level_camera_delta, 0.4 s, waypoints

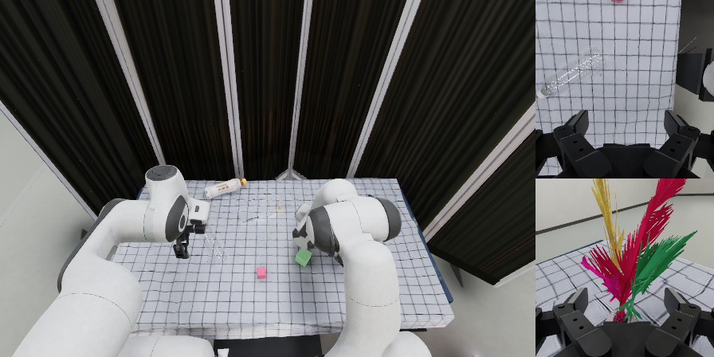R 404 1015 467, 79 33 -52, -59 12 -80, 85. L -245 773 408, -1 100 -3, 1 -3 -100, 85. Camera 1079, 1 74 67, 100 -2 0

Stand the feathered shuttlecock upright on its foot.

R482489513501500500501
